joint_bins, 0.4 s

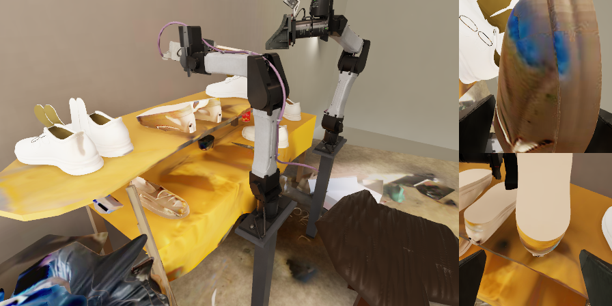R joints 74 77 101 -32 44 5, 207 -6 531, 87 49 -10, 49 -87 2, 86. L joints -9 92 89 1 53 -79, 394 90 483, 47 -88 -2, -13 -9 99, 70. Camera -270 870 615, 53 -71 -47, -80 -60 0

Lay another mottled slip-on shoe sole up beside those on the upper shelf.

128 127 127 128 127 127 255 128 128 128 128 129 128 86
